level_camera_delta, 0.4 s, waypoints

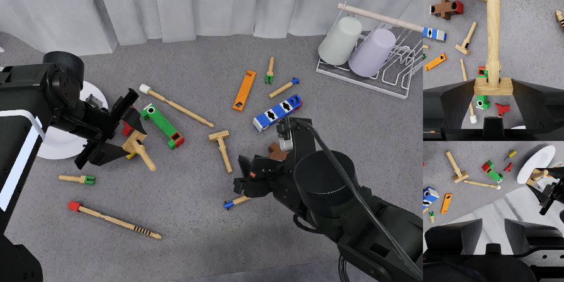R 69 502 170, -51 60 62, -84 -51 -19, 33. L -150 592 241, 47 88 6, -64 38 -67, 50. Camera 756, 1 92 38, 100 -1 0

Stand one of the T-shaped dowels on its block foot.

R436510501468491516499 L508494499497500493459
